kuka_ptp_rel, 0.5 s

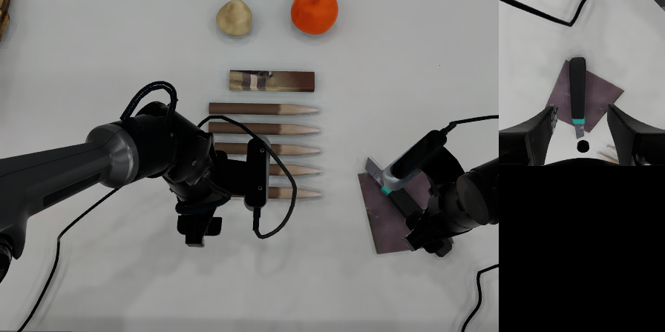R joints 15 94 -36 -6 29 -13, 247 -222 98, 17 1 -99, -60 79 -10, 59. L joints -40 106 -59 -2 42 55, 252 85 114, 6 -12 -99, 100 -4 7, 60. Camera -12 14 861, 40 3 -92, 3 -100 -1

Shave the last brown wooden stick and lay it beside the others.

END
